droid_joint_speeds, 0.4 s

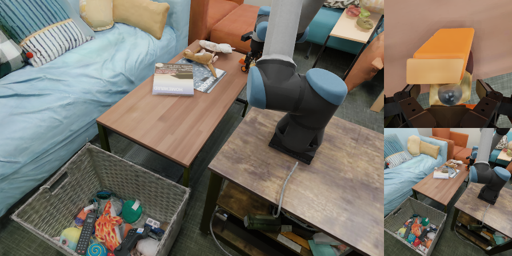R joints -248 -45 101 -146 -90 -57, 356 -521 37, 0 0 -100, -19 -98 0, 85. Camera 37 680 725, 33 -62 -71, -84 -54 7

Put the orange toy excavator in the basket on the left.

[0.00, -0.01, 0.00, 0.01, 0.00, 0.00, 0.61]
